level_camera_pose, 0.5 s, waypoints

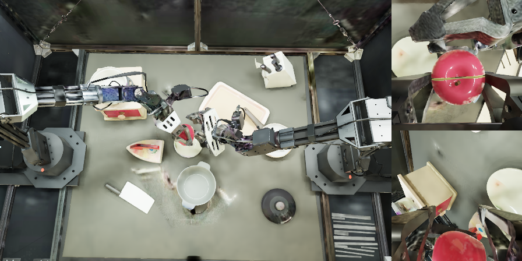R -15 892 283, -62 63 47, 25 73 -64, 53. L -33 876 231, 60 71 -37, 46 -69 -57, 49. Camera 1001, 0 96 28, 100 0 0
R496723321438563547525573436053 L492719308560571463546431443049

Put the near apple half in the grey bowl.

R492722317438563547525573436054 L492719308560571463546431443038
